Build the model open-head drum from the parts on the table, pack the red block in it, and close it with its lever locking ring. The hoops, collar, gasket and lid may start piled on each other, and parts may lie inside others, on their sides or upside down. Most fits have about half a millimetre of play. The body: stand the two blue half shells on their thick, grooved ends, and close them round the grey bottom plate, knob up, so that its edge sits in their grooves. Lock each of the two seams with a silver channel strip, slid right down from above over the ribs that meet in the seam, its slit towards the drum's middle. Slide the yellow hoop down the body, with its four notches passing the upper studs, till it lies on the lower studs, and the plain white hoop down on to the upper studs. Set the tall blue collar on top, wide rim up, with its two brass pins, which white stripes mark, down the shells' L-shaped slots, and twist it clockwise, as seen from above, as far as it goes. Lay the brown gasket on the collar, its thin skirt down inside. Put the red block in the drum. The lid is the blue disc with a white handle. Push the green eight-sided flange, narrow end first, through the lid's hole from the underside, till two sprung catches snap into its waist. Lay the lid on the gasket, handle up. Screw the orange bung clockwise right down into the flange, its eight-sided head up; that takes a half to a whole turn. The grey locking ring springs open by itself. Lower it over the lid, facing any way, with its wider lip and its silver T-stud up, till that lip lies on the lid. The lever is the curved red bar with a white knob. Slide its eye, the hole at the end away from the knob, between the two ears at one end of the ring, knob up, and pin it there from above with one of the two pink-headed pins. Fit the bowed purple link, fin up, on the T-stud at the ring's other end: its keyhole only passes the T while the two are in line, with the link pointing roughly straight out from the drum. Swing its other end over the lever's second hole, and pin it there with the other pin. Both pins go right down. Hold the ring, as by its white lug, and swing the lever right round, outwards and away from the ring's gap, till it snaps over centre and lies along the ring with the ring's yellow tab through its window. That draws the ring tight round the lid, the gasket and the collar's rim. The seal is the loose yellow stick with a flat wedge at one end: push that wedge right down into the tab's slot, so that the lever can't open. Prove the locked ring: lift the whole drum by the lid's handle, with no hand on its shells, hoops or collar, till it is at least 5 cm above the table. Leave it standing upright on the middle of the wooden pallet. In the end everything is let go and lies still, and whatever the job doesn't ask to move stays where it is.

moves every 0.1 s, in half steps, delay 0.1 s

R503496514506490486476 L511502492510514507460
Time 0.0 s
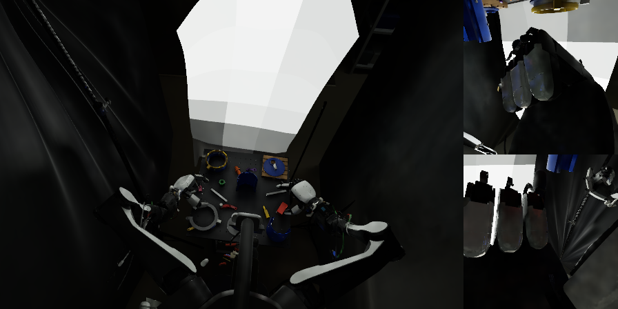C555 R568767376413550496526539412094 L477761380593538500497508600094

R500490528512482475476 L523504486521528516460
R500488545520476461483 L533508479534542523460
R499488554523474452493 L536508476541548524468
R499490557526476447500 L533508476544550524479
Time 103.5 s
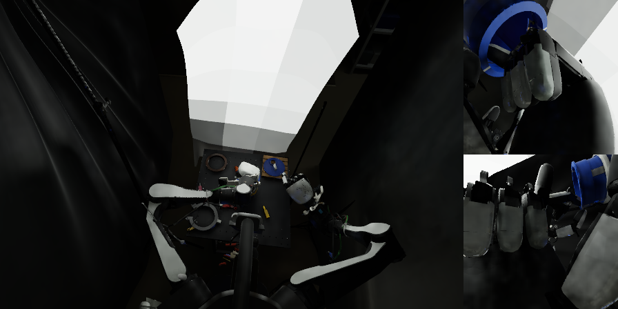C555 R573748389453570553560570462065 L524755385518598496510502599009

L503512500
L500516500
L501518501
L501516501
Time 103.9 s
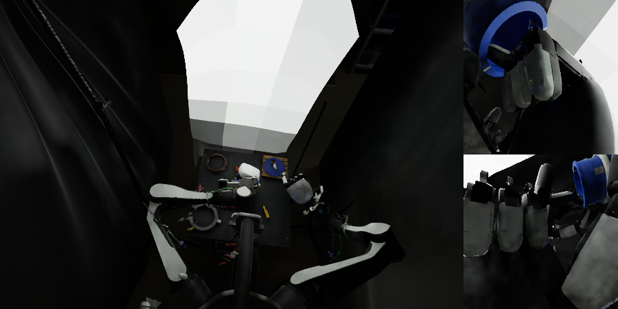C555 R573748389453570553560570462065 L524757385518598499510499600009

L500512500
L500506500
hold
hold
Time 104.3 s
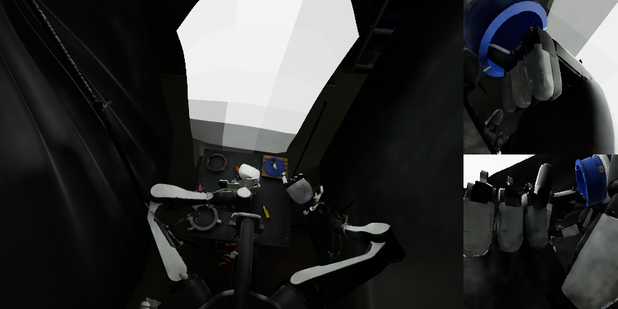C555 R573748389453570553560570462065 L524758385518598499510500600009

R483506505484498510526
R466512511467498518526
R457522517453498526521
R456528518445500532512
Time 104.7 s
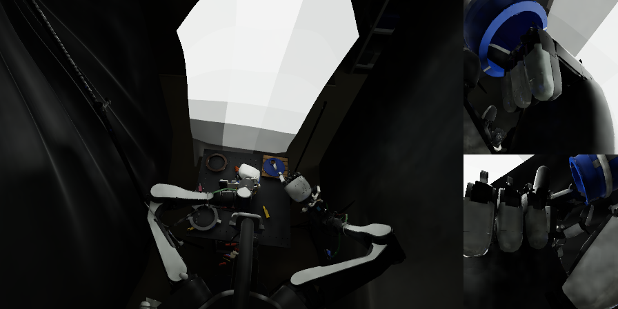C555 R568752389445573540555568452081 L524758385518598499510500600009

R462534518440502533508
R463536517442504535506
R464536515443508536505
R463536517444510538500
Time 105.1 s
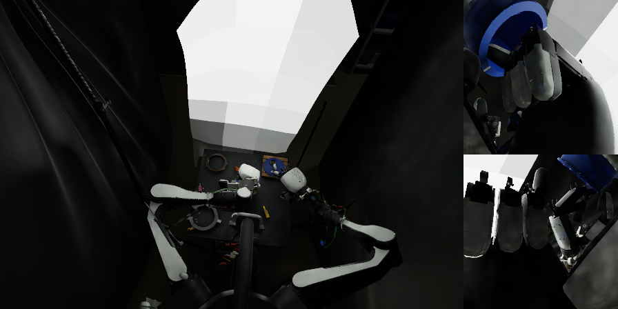C555 R561758391427567512538554425088 L524758385518598499510499600009

R463536517443512539500
R463536519444512540500
R462540524447516540500
R462544526449518539500
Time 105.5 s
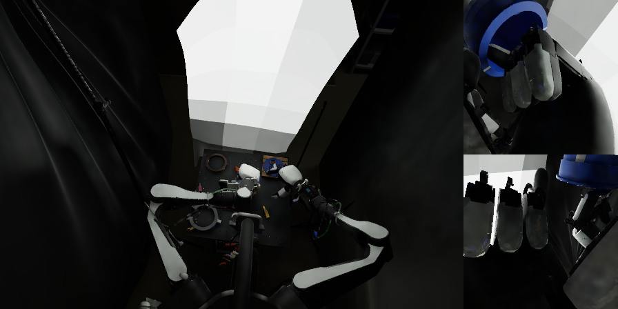C555 R554764394410544497518529406088 L524758385518598499510499600009

R452552522453516538500
R446558519460514531500
R440542511476506518500
R439526501489500508500
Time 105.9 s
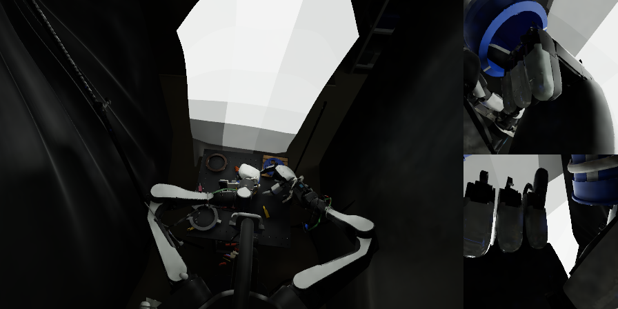C555 R547772399402521498502504400088 L524758385518598499510499600009

R442512498497498506500
R445506495497498506500
R452506494
R452502494
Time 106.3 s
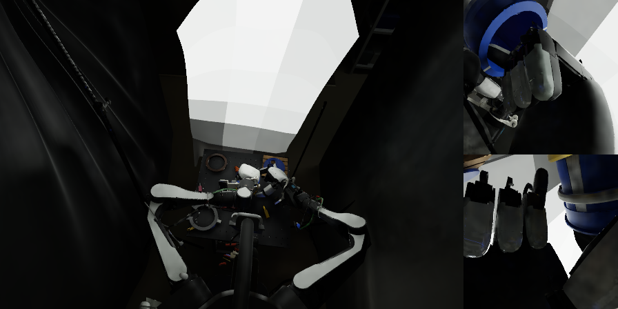C555 R539776399402519498502501400088 L524758385518598499510499600009

R460504494
R468502495
R480500497
R486498497
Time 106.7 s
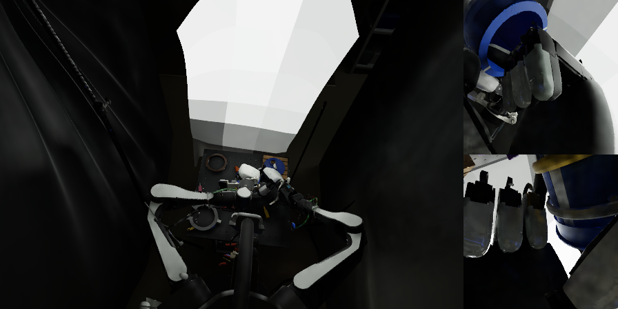C555 R534777399402518498502501400088 L524758385518598499510499600009

R490500496
R490500496
R490500496
R490500496
R490500496
R492500497
R493500496
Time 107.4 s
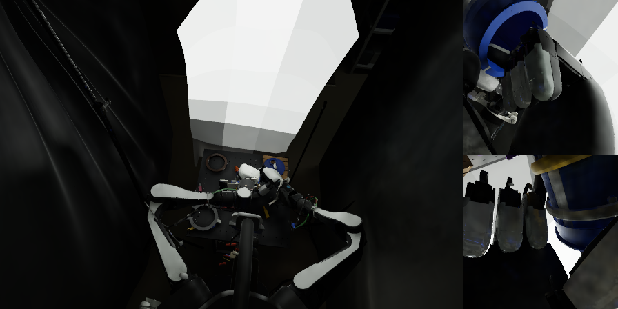C555 R533776399402518498502500400088 L524758385518598499510499600009

R493500496
R494500497
R494500497
R496500496
R497500497
R497500497
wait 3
R499500499500500500489
R499500499500500500489
R499500499500500500493
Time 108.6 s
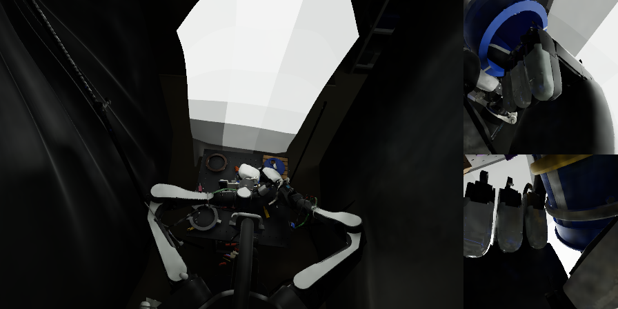C555 R533776399402518498502500400088 L524758385518598499510499600009

hold
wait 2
R499500499500500500506
hold
hold
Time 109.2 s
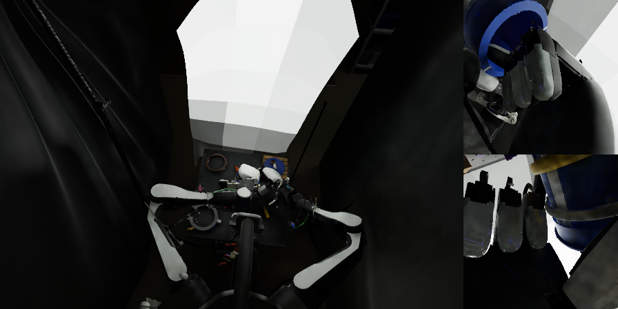C555 R533776399402518498502500400088 L524758385518598499510499600009

hold
L493500499500514500496
L487500498499530501496
L482500501499536499496
L479500504499536499496
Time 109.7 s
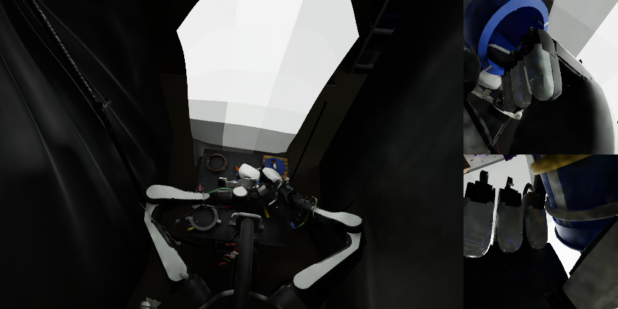C555 R533776398402518498502500400088 L523758385517599496522500597009

L477496511500534500496
L477492517501532499496
L477494517501532499496
L477496517501532499496
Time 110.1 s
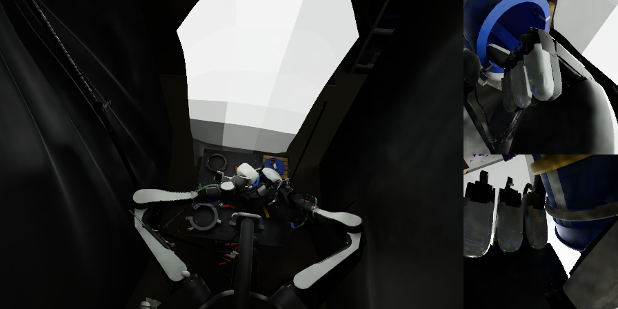C555 R532776398402518498502500400088 L521758385515598491546501589009

L483498514501518499496
L484496515501516499496
L481496518504524501496
L484496518503518500496
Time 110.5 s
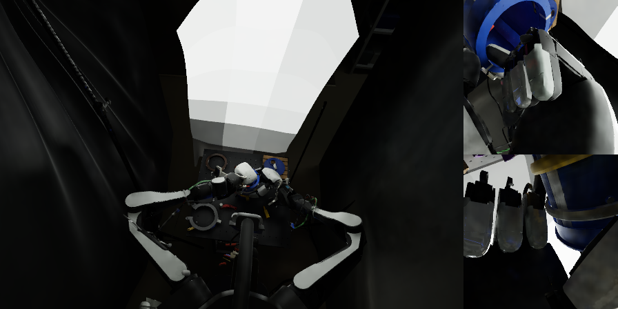C555 R532776398402518498502500400088 L519758386514598488561501579009

L486496520501518499496
L483496522504524501496
L483496522503516500496
L484496521
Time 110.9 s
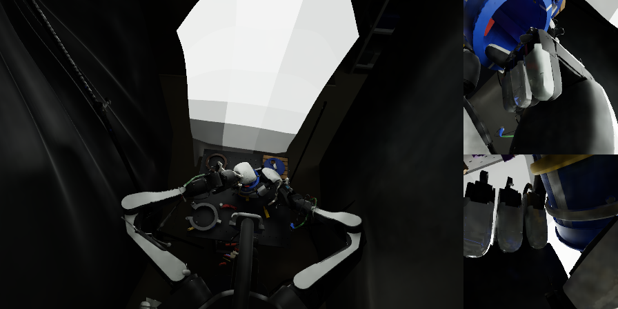C555 R532776398402517498502500400088 L518758386513598484574501567009

L487498518
L487500518506498503496
L486500517507498504496
L487498518507498504496
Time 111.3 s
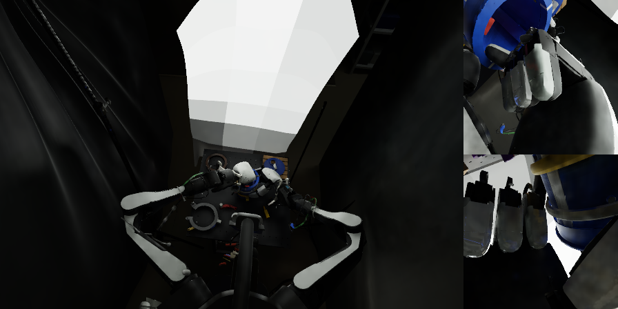C555 R532776398401517498502500400088 L518758386514598483575501567009

L487498518507498504496
L486498517507498504496
L487498515507500504496
L487500515507500504496
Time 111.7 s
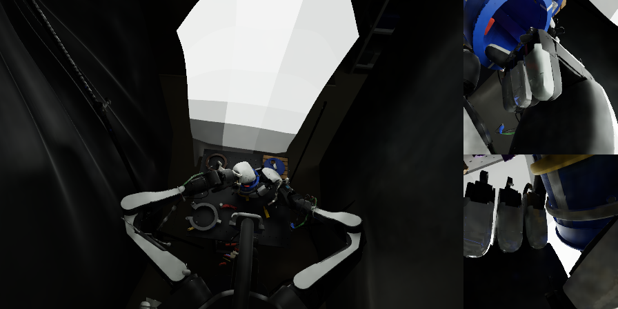C555 R532776398402517498502500400088 L518758386514598483574501567009

L487500515506500503496
R500500500500500500514 L487500515504498504522
R500500500500500500510 L487498515504498504522
R500500500500500500506 L489498514504498504516
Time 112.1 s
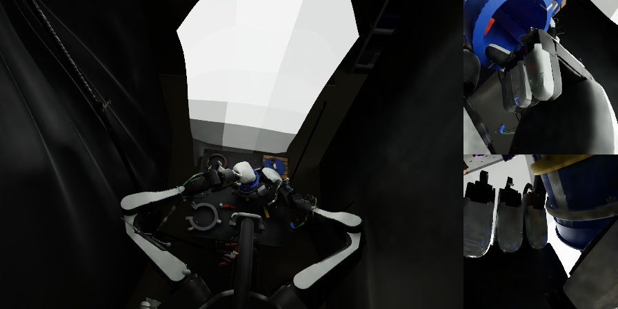C555 R532776398402518498502500400088 L518758387513598484575500566011

L493500507501498501510
L501502496500500500507
L506500492499502499506
L507500493499502499505
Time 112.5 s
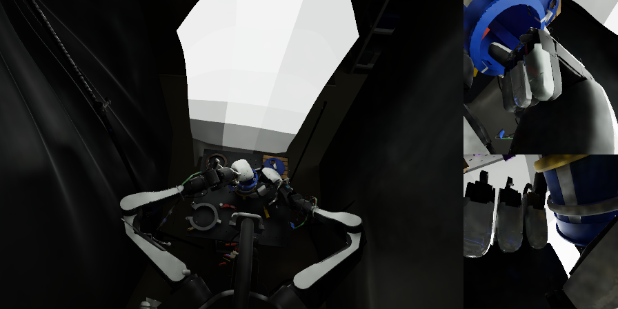C555 R532776398402518498502501400089 L515758390512599487574500568019

L506500494499500499505
L504500496
L504500496
L503500497
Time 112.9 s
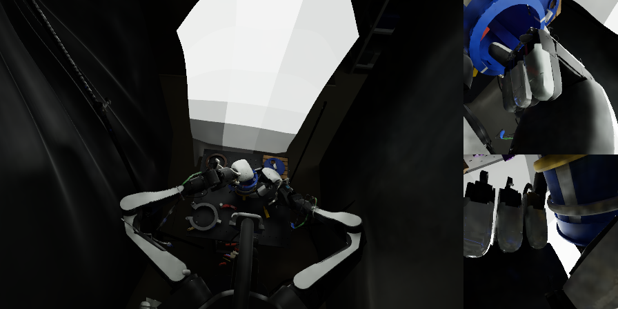C555 R532776398402518498502500400089 L515758390512598487573500568020

hold
R527500502 L500478497499502499508
R552498505500502497500 L499458496499502501508
R582492506503502492500 L479440521500490500507
R602482509504504493500 L459436543501480499505
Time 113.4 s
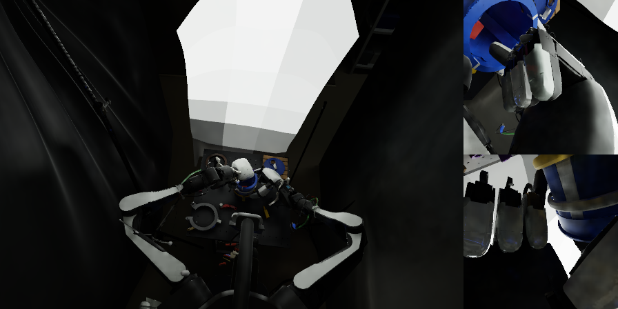C555 R533775397401515495505499400089 L515753390511599488574500567022

R595450497499502482500 L429474567503468503505
R578422482492498469500 L410512585506460506505
R555408465482498470500 L409548590507460513500
R546414458478502471500 L419566585510466516500
